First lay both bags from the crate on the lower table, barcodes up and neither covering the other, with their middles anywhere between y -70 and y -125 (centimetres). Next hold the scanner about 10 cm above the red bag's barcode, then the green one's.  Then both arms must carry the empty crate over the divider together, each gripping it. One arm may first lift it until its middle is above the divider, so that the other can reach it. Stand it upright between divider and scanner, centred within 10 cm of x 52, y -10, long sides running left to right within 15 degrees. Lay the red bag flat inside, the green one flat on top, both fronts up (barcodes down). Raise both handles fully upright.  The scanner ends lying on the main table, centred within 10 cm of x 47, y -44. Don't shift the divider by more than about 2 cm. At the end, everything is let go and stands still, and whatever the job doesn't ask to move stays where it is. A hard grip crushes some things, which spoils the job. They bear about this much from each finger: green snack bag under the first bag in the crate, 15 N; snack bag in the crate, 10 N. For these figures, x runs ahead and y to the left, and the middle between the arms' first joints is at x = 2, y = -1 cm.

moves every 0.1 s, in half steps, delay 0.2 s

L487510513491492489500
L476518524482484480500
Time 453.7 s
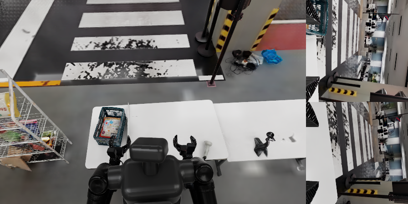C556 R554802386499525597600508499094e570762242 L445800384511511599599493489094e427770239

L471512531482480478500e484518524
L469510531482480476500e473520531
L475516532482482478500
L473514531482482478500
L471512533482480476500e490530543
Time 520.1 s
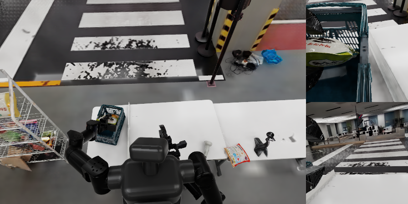C556 R513812402471528592495595470046e580783274 L404855442514571569486571431063e391748337

hold
L498500500500498500495
L498500500500498500495
L500500500500500498491
L500500502500500498491
L498500502500498500491
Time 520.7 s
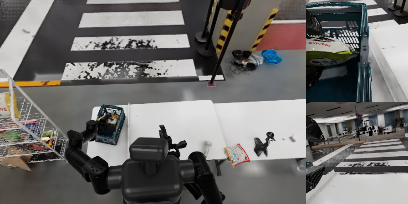C556 R513812402471528592495595470046e580783274 L404855442514571569486571431058e390748337

L502500500500500500491
L504500500500500500491
L502500500500500500491
L500500500500500500491
L500500500500500500491
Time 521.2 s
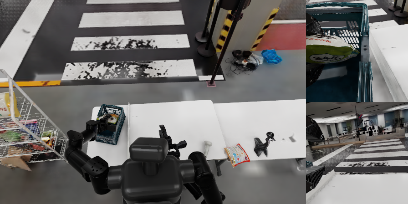C556 R513812402471528592495595470046e580783274 L403855443513570570486571431049e390748337

L500500500500500500495
L500500500500500500495
L500500500500500500495
L500500500500500500506
hold
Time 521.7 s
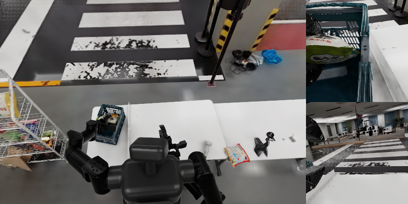C556 R513812402471528592495595470046e580783274 L403855443514570570486571431049e390747336

hold
L498478484499492492500
L493456469500484484500
L491440467502482480500
L499436468502482478500
L499426472506482477500
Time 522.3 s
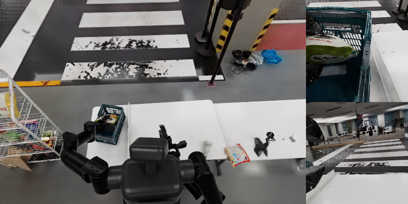C556 R513812402471528592495595470046e580783274 L402848437513570570499571430049e383743330

L498416476511482475500
L498406480513482471500
L498398482517482470500
L498396484519482470500
L500398482517484470500
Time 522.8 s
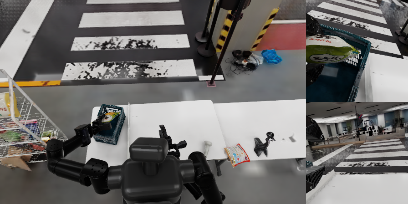C556 R513812402471528592495595470046e580783274 L400827431516559579529574439049e373734315

L500398484517484470500
L496396483517482470500
L501438490510490483500
L502476498504498496500
L502496500
